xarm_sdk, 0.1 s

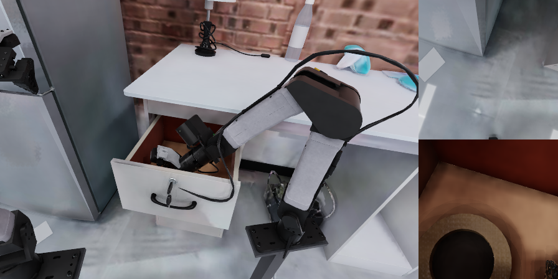R 176 23 -237, -1 73 -68, 100 -2 -4, 72. L 276 346 16, 47 -2 -88, -2 -100 2, 94. Camera -244 4 248, 78 -20 -60, -19 -98 9
right.set_servo_cartesian([176.3, 23.1, -236.5, -176.4, -46.8, 86.1])
right.set_gripper_position(649)
left.set_servo_cartesian([276.0, 346.2, 16.0, 178.9, -27.7, -0.8])
left.set_gripper_position(850)

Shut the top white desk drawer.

right.set_servo_cartesian([166.3, 26.9, -238.2, -178.8, -47.0, 89.0])
left.set_servo_cartesian([276.0, 346.1, 16.0, 178.9, -27.7, -0.8])
